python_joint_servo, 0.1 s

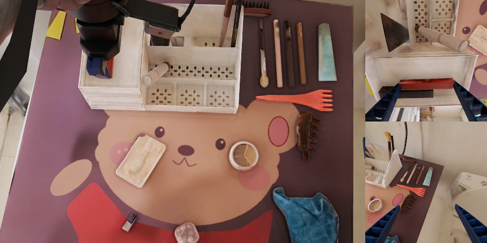R joints 18 -23 -33 -143 124 -71 71, 339 -320 170, 78 20 -59, 27 -96 4, 101. L joints -99 28 -97 -39 -67 -76 -28, 504 120 112, -1 0 -100, -100 3 1, 90. Camera 159 -6 802, 30 0 -95, 0 -100 0
right.servo_j([0.321, -0.395, -0.572, -2.501, 2.164, -1.244, 1.234])
right.gripper.move(0.101)
left.servo_j([-1.722, 0.487, -1.693, -0.684, -1.167, -1.327, -0.494])
left.gripper.move(0.090)

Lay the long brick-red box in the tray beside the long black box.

left.servo_j([-1.715, 0.521, -1.696, -0.703, -1.170, -1.319, -0.481])
left.gripper.move(0.087)
